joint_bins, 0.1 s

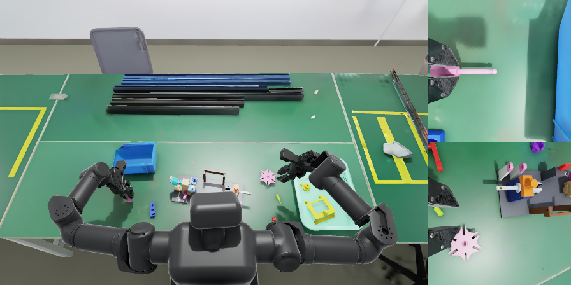R joints 27 -85 -28 -124 -30 41 64, 388 -322 234, 12 40 -91, 97 -26 1, 28. L joints 129 103 115 -86 120 67 37, 335 465 54, 1 0 -100, 11 -99 0, 16. Camera -161 -12 1384, 54 1 -84, 1 -100 -1

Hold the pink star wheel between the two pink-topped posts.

128 128 128 128 128 128 128 69 118 131 115 132 112 127 110 0
